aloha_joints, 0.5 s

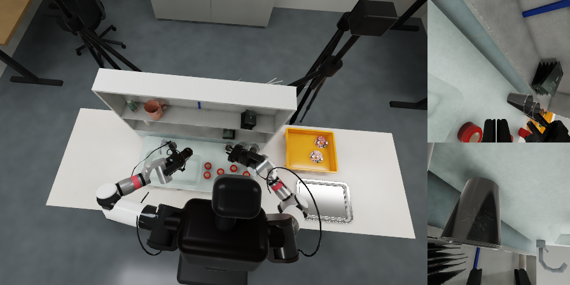R joints -40 -37 29 -104 -49 45 67, 417 -32 164, 44 63 -64, -86 49 -12, 26. L joints -23 86 -32 -127 27 25 -32, 378 214 215, 73 -29 -62, 42 -51 75, 0. Camera 66 49 1331, 32 2 -95, 8 -100 1
[-0.396, 1.496, -0.560, -2.215, 0.476, 0.445, -0.562, 0.00, -0.694, -0.646, 0.505, -1.817, -0.858, 0.781, 1.170, 0.61]

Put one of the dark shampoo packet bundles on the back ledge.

[-0.894, 1.339, -0.778, -2.201, 0.707, 0.731, -0.150, 0.00, -0.729, -0.678, 0.529, -1.935, -0.770, 0.835, 1.139, 0.00]
